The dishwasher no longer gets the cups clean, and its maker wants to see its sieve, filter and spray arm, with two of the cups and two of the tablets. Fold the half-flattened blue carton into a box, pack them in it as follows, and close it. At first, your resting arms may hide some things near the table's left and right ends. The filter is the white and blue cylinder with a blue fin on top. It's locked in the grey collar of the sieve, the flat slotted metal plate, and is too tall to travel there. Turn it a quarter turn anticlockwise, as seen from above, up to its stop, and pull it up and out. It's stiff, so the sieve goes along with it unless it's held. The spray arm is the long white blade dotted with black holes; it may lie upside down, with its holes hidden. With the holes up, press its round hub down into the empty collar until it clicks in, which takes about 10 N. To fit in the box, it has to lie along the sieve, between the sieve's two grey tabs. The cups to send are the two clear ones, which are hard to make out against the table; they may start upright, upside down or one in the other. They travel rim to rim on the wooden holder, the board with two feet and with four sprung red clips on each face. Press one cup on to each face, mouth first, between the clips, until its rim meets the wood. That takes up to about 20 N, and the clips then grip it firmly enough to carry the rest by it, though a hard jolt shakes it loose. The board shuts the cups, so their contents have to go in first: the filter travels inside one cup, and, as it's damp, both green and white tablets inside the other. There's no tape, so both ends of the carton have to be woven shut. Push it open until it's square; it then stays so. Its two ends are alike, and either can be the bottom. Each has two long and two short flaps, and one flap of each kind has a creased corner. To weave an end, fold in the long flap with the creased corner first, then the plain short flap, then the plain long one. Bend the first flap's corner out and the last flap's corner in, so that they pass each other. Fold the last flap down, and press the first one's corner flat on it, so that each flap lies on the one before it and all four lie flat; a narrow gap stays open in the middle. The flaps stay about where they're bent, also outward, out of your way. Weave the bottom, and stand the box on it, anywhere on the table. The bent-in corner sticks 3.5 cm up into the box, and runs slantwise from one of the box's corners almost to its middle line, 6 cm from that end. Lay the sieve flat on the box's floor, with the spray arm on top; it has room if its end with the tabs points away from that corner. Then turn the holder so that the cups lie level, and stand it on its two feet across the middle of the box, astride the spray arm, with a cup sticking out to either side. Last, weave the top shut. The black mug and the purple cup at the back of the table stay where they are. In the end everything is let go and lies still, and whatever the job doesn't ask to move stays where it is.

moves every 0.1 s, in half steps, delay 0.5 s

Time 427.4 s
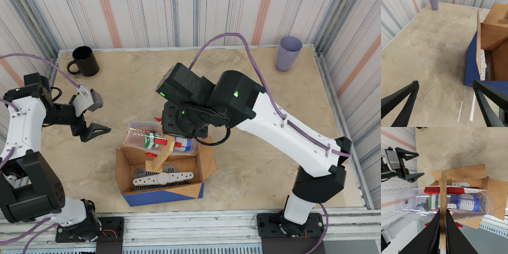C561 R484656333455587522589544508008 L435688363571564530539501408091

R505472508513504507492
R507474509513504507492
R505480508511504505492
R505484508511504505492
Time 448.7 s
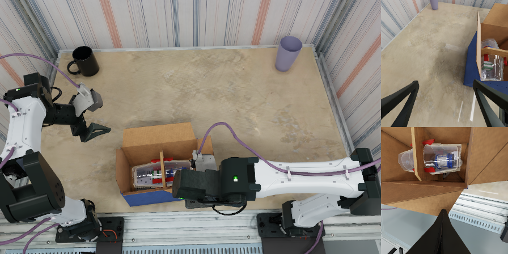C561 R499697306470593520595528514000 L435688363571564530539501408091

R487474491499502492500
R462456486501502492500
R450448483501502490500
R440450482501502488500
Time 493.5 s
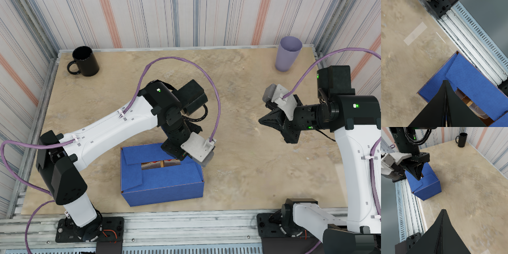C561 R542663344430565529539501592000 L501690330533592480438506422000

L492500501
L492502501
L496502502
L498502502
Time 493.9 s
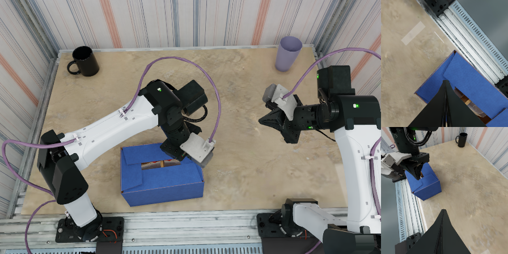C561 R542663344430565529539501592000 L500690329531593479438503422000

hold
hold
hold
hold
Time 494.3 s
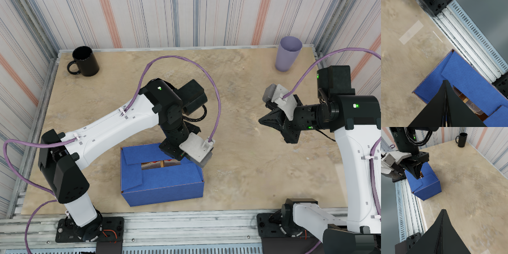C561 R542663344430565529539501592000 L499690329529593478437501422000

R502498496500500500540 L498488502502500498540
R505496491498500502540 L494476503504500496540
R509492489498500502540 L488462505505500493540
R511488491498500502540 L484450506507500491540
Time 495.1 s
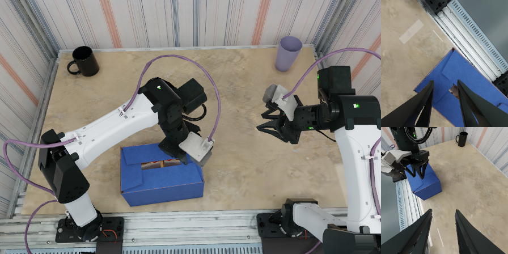C561 R543663343431566529540502592047 L498689330529593479438502422048

R497488494501496506500 L487458493507502489500
R498490496503496506500 L489460495507500491500
R498490498503496506500 L492458497507500489500
R498488498503496506500 L492456497509500489500
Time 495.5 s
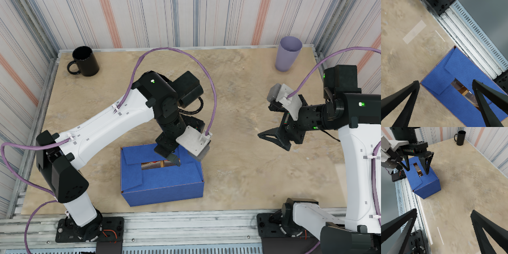C561 R545662343432567530541501591090 L497684332532593482438506422090

R498488500503496506500 L492458497509500489500
R498488498503496506500 L492458497509502489500
R496490498503496506500 L492462497507502489500
R494490497503496506500 L491468495505500491500
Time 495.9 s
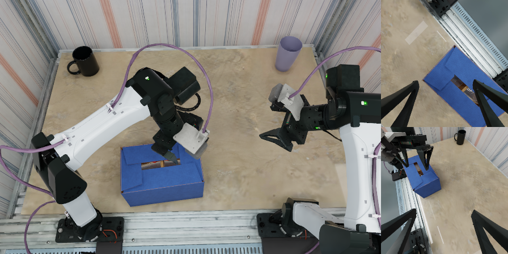C561 R546661342432567530541501591090 L497681333534593484438509422091

R494490497503496506500 L493474493505500491500
R494490497503498506500 L495474490505500491500
R494490497503498506500 L495474490505500491500
R494492499 L495474490505500491500
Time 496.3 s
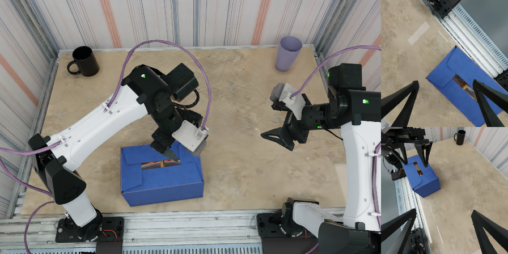C561 R546661343432567530540500591090 L496678334535592485438511422091

R496494498 L497480492503500494500
R498496498 L499490494
hold
L502504498
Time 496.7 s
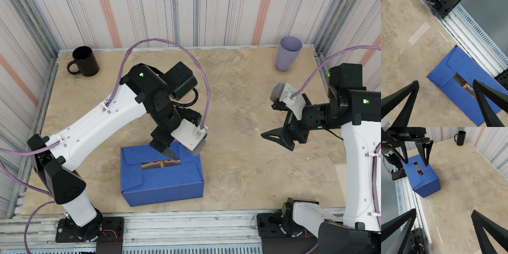C561 R546661343431566530540500592090 L496677334536592486438512422091

L502502498
L504504498
L502504498
L504502500
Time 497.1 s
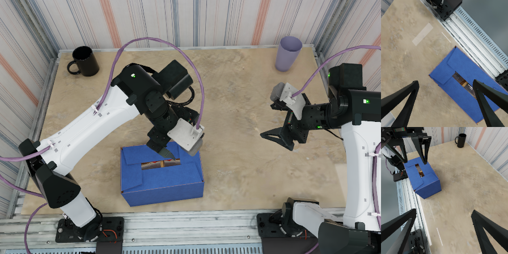C561 R545660342430565529539501592090 L495674333538592488439516423091

L502504498
L502502500
hold
hold
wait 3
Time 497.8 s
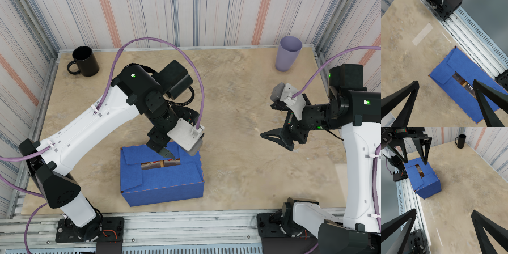C561 R545660342430565530539500592090 L495674333538591488439515423091

hold
hold
hold
hold
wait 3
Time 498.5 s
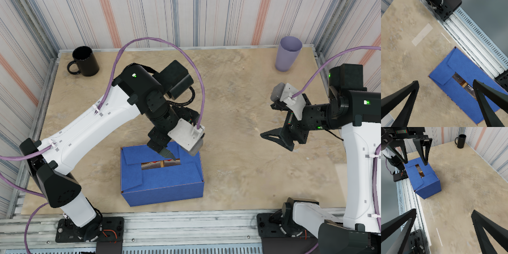C561 R545660342430565530539500592090 L495675333538591487438515423091

done
